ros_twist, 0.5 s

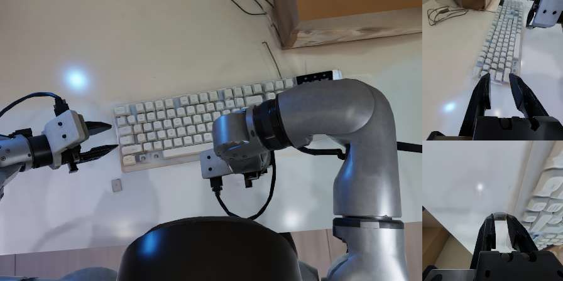R 183 -87 14, 0 -24 -97, 100 5 -1, 21. L 241 177 65, 26 -77 -58, -95 -32 1, 32. Camera 105 7 689, 19 -1 -98, -7 -100 0

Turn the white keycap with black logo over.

right_twist: {linear: {x: 0.003, y: 0.001, z: 0.023}, angular: {x: -0.01, y: 0.00, z: 0.00}}
right_gripper: {position: 0.014}
left_twist: {linear: {x: 0.000, y: 0.000, z: 0.000}, angular: {x: 0.00, y: 0.00, z: 0.00}}
left_gripper: {position: 0.033}
